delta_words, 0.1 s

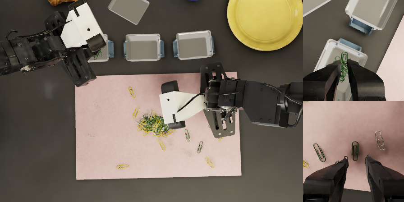R 125 838 52, -1 100 0, -18 0 98, 22. L -135 794 170, 46 86 24, 46 0 -89, 7. Camera 862, -2 100 7, 100 2 0

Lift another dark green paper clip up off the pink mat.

R right 5 down 10 tipright 1 open 1 L left 9 down 14 away 2 tipnear 2 ccw 1 tipleft 2 close 3
